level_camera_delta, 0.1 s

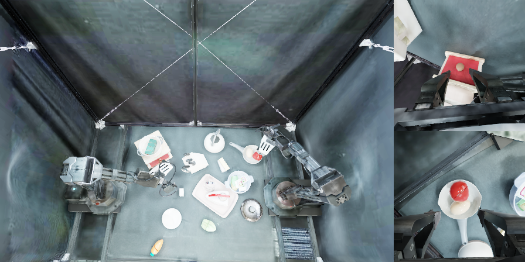R 345 1097 447, 1 100 -2, -56 -1 -83, 55. L -191 1161 380, -3 80 60, -81 34 -49, 46. Camera 1246, 0 89 45, 100 0 0

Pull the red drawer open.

R500500500500500500501 L496518517500498500499
